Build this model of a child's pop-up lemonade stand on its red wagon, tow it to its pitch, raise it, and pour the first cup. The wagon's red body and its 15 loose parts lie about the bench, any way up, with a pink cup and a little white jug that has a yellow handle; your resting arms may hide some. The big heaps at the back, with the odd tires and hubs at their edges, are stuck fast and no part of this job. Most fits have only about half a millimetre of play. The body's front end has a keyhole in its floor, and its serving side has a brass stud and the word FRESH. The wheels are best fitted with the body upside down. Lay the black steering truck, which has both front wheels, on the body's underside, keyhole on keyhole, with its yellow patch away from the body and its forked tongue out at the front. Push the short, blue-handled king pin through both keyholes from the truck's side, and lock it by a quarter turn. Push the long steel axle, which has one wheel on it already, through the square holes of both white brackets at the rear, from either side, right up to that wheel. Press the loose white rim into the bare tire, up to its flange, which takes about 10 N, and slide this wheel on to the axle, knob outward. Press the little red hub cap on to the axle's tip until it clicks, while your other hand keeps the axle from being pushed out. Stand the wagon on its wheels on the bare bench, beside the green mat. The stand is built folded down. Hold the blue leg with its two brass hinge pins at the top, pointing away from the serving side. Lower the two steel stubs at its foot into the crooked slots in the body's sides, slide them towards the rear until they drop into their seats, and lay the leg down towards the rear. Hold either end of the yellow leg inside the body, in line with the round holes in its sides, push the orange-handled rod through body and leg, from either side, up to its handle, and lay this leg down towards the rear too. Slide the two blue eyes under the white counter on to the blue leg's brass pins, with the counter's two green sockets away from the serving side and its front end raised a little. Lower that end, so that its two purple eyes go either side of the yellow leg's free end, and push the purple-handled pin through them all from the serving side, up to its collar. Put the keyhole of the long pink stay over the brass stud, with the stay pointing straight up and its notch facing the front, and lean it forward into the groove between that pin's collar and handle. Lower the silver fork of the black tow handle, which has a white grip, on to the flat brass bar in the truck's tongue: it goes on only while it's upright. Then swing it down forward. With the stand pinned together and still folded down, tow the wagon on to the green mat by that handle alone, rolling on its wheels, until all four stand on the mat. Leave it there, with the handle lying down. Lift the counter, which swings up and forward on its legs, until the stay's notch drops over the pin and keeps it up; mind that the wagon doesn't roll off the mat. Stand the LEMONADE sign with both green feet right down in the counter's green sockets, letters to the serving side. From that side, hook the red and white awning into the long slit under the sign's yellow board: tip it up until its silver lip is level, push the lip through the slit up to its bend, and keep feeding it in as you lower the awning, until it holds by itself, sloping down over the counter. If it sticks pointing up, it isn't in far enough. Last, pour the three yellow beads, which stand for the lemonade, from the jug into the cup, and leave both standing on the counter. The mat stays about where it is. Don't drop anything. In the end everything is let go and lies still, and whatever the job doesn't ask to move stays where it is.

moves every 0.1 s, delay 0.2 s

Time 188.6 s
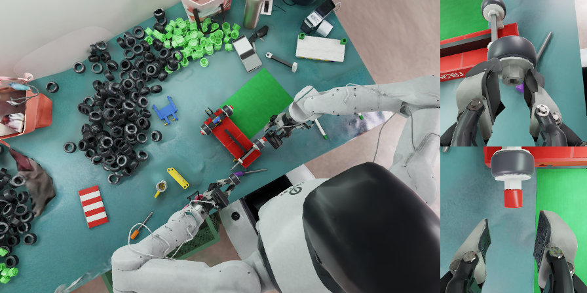C588 R550793272459584464434500575045e646704290 L509792226573530562560515421021e439698174

L492514504495498496490e503511500
L492511505496498496490
L494509504497499497490
L495507503498499498490
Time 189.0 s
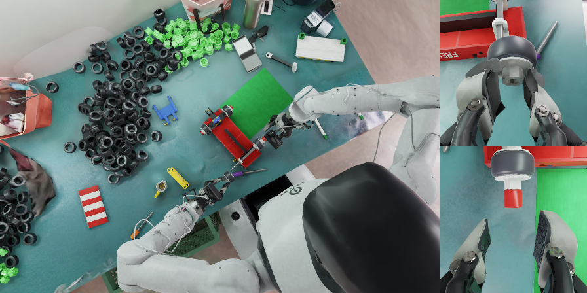C588 R550793272459584464434500575045e646704290 L505798228573530561563505423021e441702175

L497506502498499498490
L498505502
Re497495503 L498505502499500498490
Re497495503 L497504502498499498490
